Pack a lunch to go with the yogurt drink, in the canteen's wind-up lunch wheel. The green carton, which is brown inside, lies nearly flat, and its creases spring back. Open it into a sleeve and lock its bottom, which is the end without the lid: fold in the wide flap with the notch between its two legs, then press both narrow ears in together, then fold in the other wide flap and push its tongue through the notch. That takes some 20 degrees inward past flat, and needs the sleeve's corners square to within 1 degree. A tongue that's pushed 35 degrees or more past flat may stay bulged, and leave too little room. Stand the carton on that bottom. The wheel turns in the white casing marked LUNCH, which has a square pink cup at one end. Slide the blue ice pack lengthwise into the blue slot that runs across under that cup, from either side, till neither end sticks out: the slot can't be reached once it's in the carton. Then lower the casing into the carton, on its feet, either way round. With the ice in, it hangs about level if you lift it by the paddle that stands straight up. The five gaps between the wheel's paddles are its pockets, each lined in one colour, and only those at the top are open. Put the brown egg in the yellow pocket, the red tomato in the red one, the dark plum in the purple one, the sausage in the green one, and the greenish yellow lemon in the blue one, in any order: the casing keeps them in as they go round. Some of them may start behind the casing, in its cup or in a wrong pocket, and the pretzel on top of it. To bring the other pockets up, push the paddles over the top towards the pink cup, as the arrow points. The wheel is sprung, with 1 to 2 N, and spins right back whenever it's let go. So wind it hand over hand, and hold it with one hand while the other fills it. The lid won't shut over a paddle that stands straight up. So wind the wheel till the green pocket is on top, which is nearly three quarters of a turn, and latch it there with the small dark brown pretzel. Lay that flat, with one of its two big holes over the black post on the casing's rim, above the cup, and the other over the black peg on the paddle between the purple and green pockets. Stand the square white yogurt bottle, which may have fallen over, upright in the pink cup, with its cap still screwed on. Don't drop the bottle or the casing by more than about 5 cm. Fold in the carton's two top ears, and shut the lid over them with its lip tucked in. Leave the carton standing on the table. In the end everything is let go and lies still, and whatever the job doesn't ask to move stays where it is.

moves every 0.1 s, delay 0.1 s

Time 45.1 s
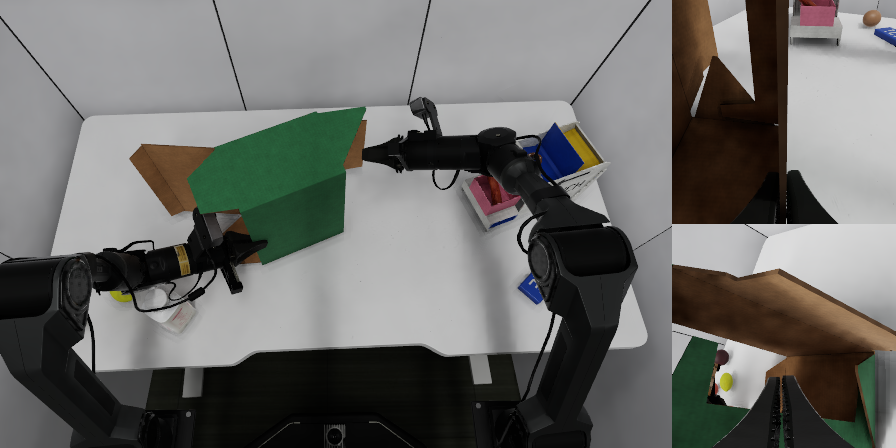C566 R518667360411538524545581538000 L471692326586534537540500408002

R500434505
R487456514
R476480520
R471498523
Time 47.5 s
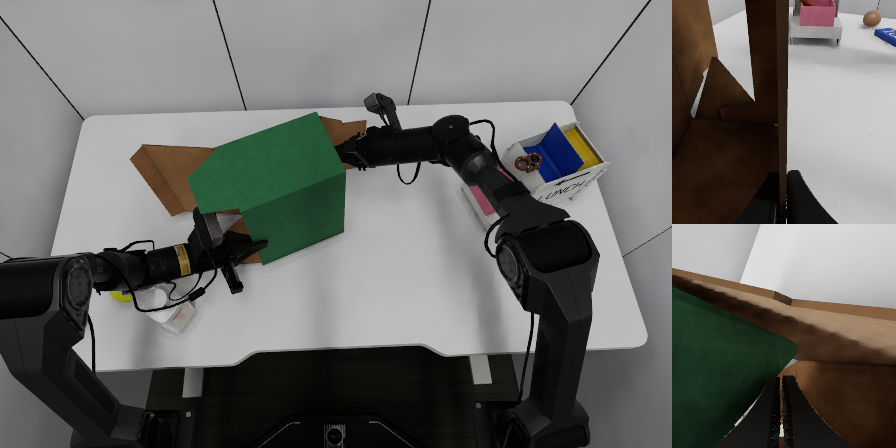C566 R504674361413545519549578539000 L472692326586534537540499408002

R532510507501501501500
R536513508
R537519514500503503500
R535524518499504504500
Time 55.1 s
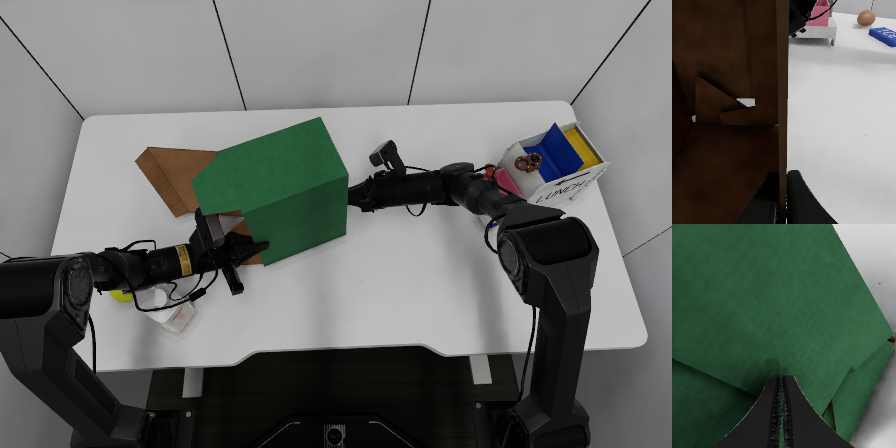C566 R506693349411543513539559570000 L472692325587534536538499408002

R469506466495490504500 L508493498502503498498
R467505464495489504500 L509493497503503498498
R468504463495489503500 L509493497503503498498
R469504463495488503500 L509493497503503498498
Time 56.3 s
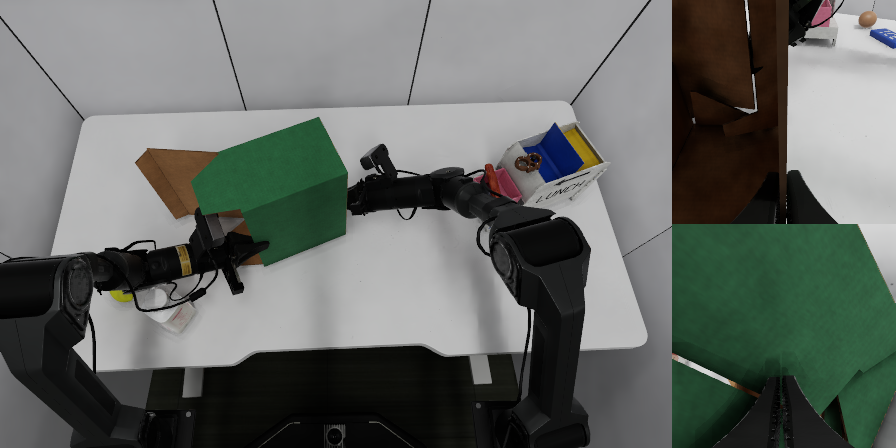C566 R502694348411543514539560570000 L472692325587534536539498408002

R471501460495487504500 L510492497503504498498
R471501460495486504500 L510492497503504498498
R471501461495486504500 L510492497503504498498
R471501461495487504500 L510492497503504498498
R471500461495487504500 L513491498504504498498
R471501460495486504500 L516491500505505498498
R471501460495486504500 L517491500506505498498
R471501460495487504500 L519490500506505499498
R471501461495487504500 L522490502507505499498
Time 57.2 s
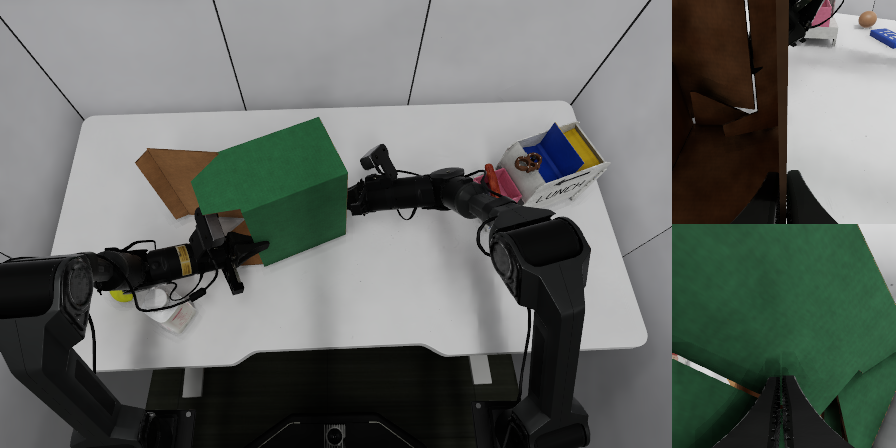C566 R502694349411543514539560570000 L473692325587534536539499408002

R471500460495486504500 L522490502507506499498
R469500459495486505500 L520490501507506499498
R468499457495485505500 L518490501507505498498
R467499457495485505500 L517490500506505498498
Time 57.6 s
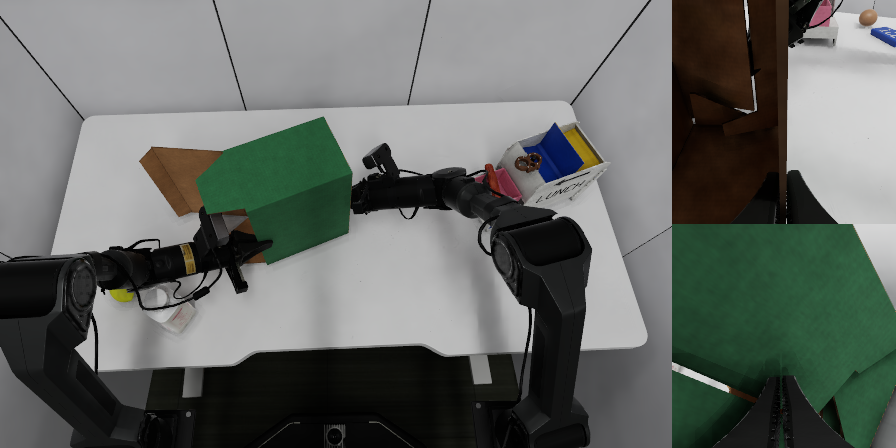C566 R503694349411543515541559569000 L474692326587534536538500408002

R467499457495485505500 L517490500506505498498
R467499456495485505500 L517490500506505498498
R467499456495485505500 L517490500506505498498
R467499456495485505500 L516490500506505498498
R467499456495485505500 L516490500506505498498
R472498461495486504500 L513492499505504498498
R477498467495488504500 L509493499504504498498
R481497471496489504500 L505494499503503499498
R486496476496491503500 L502495499502502499498
R492495481496492503500 L498497498501501499498
R497495485497493502500 L494498498500500499498
R510489484498493502500 L494498499
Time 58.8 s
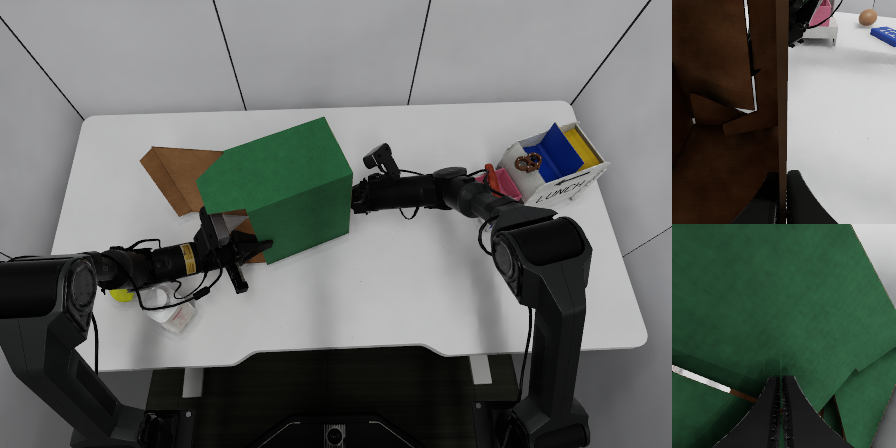C566 R503694349411544514541561568000 L474692326587534536538500407002

R522483485498495502500 L494499500499498500498
R525481486499496502500 L495499501
R529480484498501501500 L494499501498497500498
R532481484498505500500 L494498502498497500498
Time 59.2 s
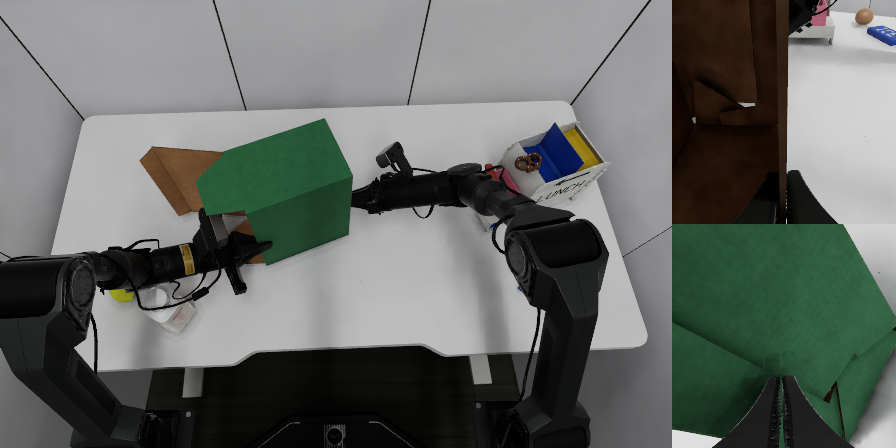C566 R510690346411544511539561569000 L474692325587534535537500407002

R533482486498508499500 L494497502497497500498
R525487491499506499500 L494497502497497500498
R521490493500507499500 L494495502498497500498
R519492493499507498500 L494493501
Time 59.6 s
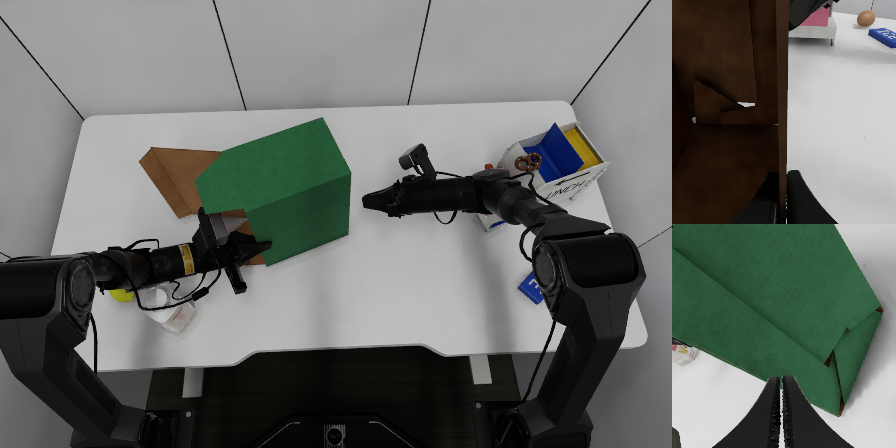C566 R519686343413546517545561565000 L474692325587535535538498408002

R519492493499507498500 L494492501
R517492495500507499500 L495492501
R514494495500505499500 L495491502
R512495495500505499500 L495491502
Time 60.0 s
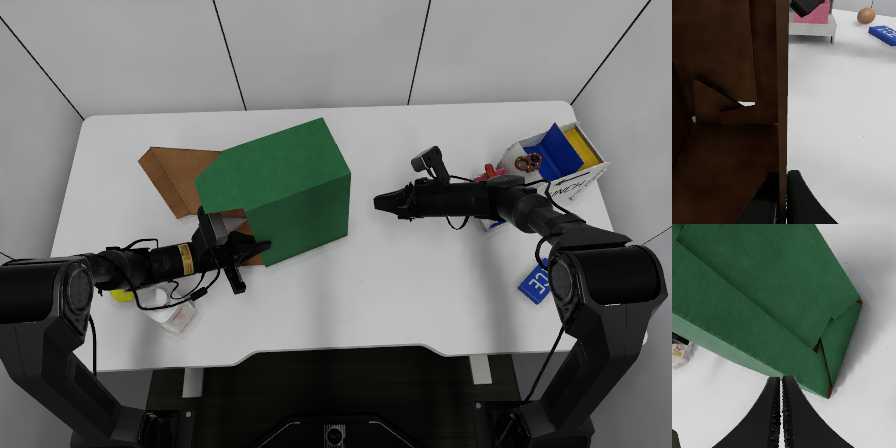C566 R524684341415548523551560562000 L473692325586536535538498408002

R511494496500504500500 L495491503
R511494496499504500500 L495491503
R511494496499504500500 L495490503
R509495497499504500500 L495490503
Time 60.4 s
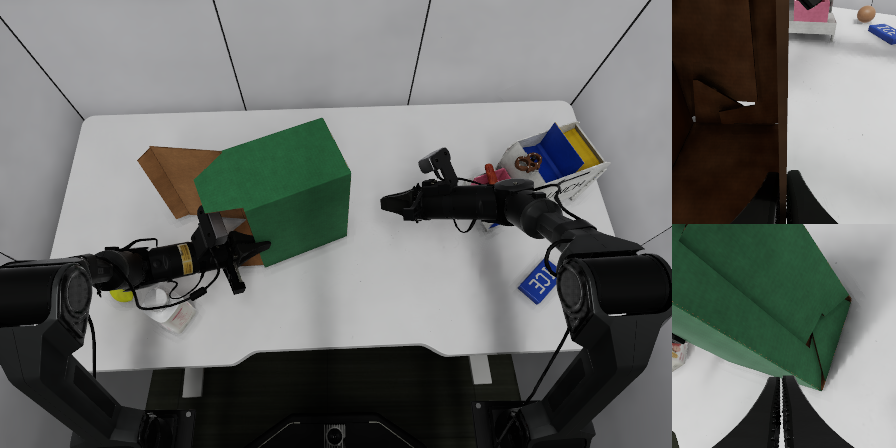C566 R527682341417549526554559560000 L473692325586537535538497408002

R506497497 L496490503
R504499497 L496491503
R503499497 L496491503
R503499497 L496491503
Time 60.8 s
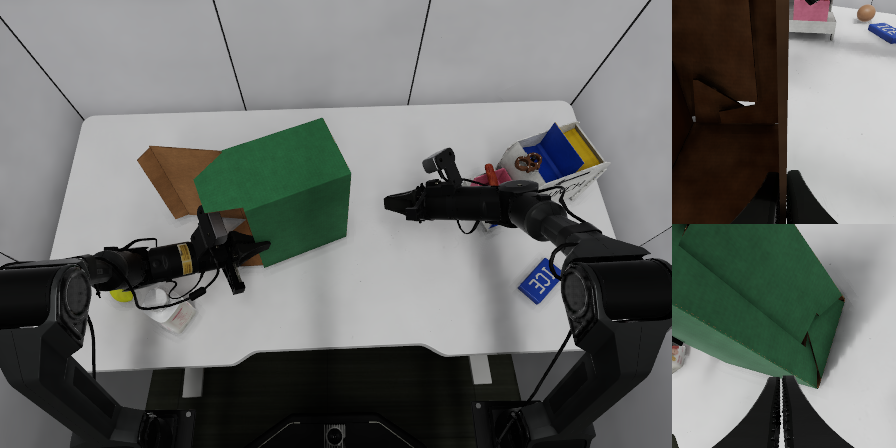C566 R527682340417549527555559559000 L473691325586537535538497408002

R503498498 L496491503
R503498498 L496491503
R503498498 L497492503
R503498498 L498492503
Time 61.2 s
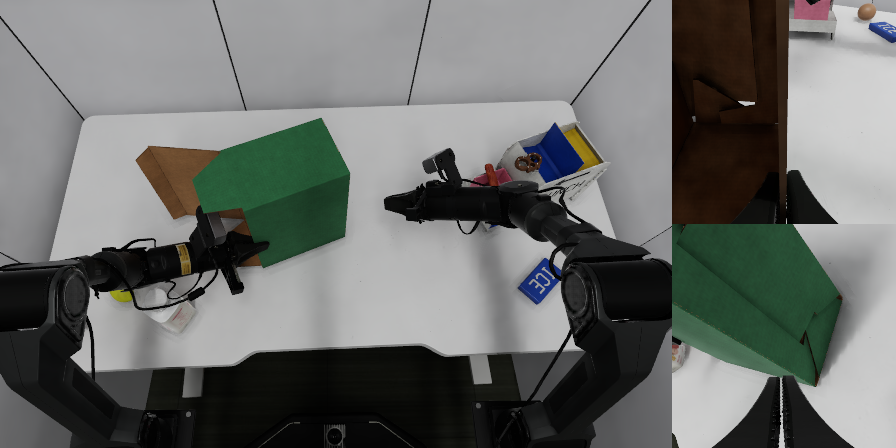C566 R527682340417549527555559559000 L472691325586538535539497408002

R503498498 L500493503
R502498498 L500493503
R500499499 L500493503
R500499499 L501493502
